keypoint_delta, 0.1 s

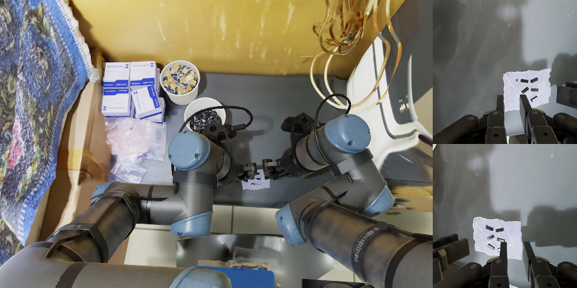R 121 975 245, -38 93 -2, 92 38 5, 19. L 41 974 237, 35 93 5, 93 -36 5, 19. Camera 1014, -2 95 32, 100 2 0

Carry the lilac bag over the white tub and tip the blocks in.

R499505499504501501496498500 L501505505498501494507498495
